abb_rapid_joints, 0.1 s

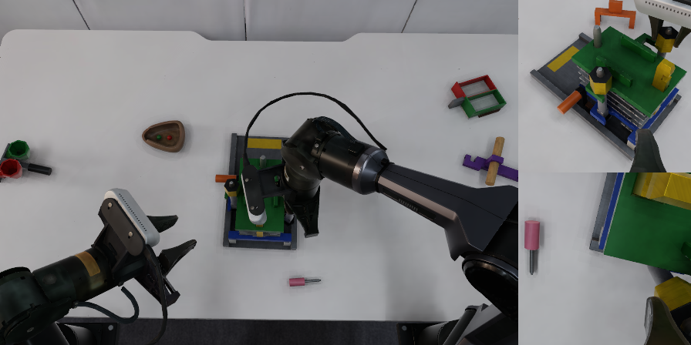R joints 47 103 -71 -4 61 -52, 238 -64 149, 0 2 -100, 98 19 1, 25. L joints -50 41 -23 -3 22 3, 152 118 254, 50 -64 -59, -78 -63 2, 40. Camera -1 1 858, 38 0 -92, -1 -100 0
T_ROB_R: MoveAbsJ [47.1,102.7,-70.8,-3.9,60.8,-52.2], vmax, fine, tool0;
T_ROB_R: g_MoveTo 24.8;
T_ROB_L: MoveAbsJ [-50.4,40.9,-22.5,-3.4,21.7,3.3], vmax, fine, tool0;
T_ROB_L: g_MoveTo 40.0;

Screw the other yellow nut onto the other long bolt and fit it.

T_ROB_R: MoveAbsJ [46.8,105.2,-74.3,-3.3,63.4,-53.3], vmax, fine, tool0;
T_ROB_R: g_MoveTo 0.0;
T_ROB_L: g_MoveTo 40.5;
